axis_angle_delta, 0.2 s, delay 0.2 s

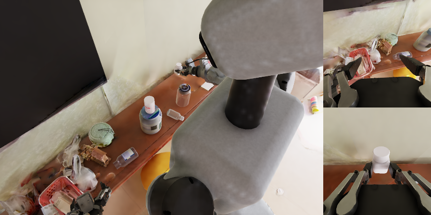R 502 -482 161, 86 -8 -50, -9 -100 0, 42. L 293 343 249, 78 -19 -59, -24 -97 0, 100. Camera -14 269 995, 39 -44 -81, -75 -66 0

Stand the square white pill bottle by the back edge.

right position: 3.7 -2.8 -4.1; rotation: -0.08 -0.40 0.91 0.5; gripper: 0.0
